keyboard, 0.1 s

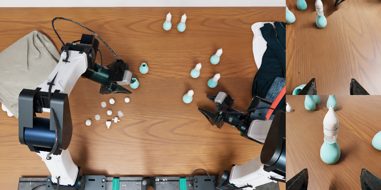R 239 853 264, -75 36 56, 59 -1 81, 59. L -41 768 299, 80 58 -15, -19 0 -98, 38. Camera 908, 1 94 33, 100 -1 0

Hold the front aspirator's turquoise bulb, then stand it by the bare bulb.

-
